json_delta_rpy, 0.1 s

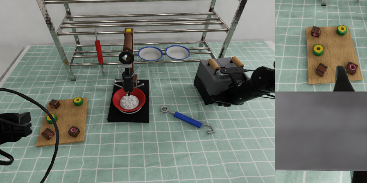R 401 -292 40, 43 5 -90, 12 -99 0, 17. L 228 290 215, 79 -1 -61, -1 -100 0, 34. Camera 0 29 528, 69 -2 -72, -3 -100 -1

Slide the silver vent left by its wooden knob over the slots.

{"right": {"position": {"x": -0.2, "y": 0.7, "z": 0.4}, "grip": 0.15}, "left": {"grip": 0.35}}
